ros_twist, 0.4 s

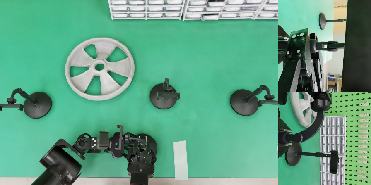R 437 15 126, 99 -3 -17, -3 -100 0, 16. L 430 9 74, 6 -98 -18, -100 -6 0, 16. Camera 296 13 947, 36 3 -93, 4 -100 -1

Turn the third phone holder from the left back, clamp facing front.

right_twist: {linear: {x: -0.001, y: 0.002, z: 0.013}, angular: {x: -0.01, y: 0.01, z: 0.84}}
right_gripper: {position: 0.000}
left_twist: {linear: {x: 0.002, y: 0.002, z: 0.009}, angular: {x: 0.00, y: 0.00, z: 0.82}}
left_gripper: {position: 0.000}
